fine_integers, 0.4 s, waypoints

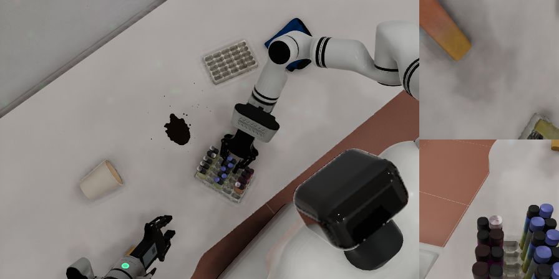R 261 -35 20, -16 63 -76, 97 25 0, 26. L 250 176 94, 16 -70 -70, 67 -45 60, 31. Camera 117 178 1203, 18 -18 -97, -70 -71 0
26116,-3452,2030,-15440,-19979,-5669,2610,24956,17621,9356,21602,9225,-1786,3060

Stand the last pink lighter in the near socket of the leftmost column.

26116,-3457,2027,-15443,-20043,-5659,2650,25795,23824,9235,24828,2279,903,3628
